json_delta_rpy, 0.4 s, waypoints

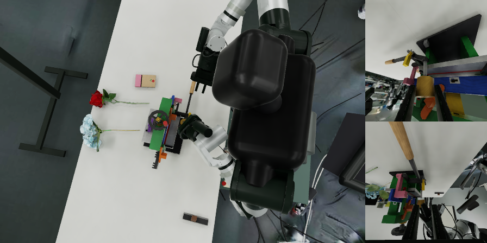R 202 -171 189, 8 68 -72, -100 9 -3, 21. L 239 -3 177, 48 -37 -80, 49 87 -11, 34. Camera 198 234 1250, 5 -22 -97, -98 -22 0

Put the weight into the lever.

{"right": {"position": {"x": -0.4, "y": 0.4, "z": 0.1}, "rotation": {"roll": 0.2, "pitch": 0.6, "yaw": 0.0}}, "left": {"position": {"x": 0.3, "y": -0.8, "z": -3.5}, "rotation": {"roll": 0.1, "pitch": -0.1, "yaw": -0.4}, "grip": 0.00}}
